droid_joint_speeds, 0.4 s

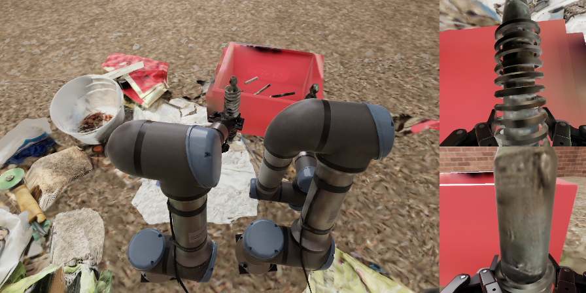R joints -102 -113 -155 68 90 0, 427 -406 182, 92 -20 -33, -22 -98 -1, 65. L joints -103 -107 -138 42 80 184, 513 -136 214, 84 -39 -39, 42 91 0, 64. Camera -169 -43 982, 56 -3 -83, -8 -100 -2

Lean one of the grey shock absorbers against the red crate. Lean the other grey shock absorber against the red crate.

[0.00, -0.12, 0.05, 0.07, 0.00, 0.00, 0.72, -0.01, -0.08, 0.03, 0.05, 0.00, 0.00, 0.72]
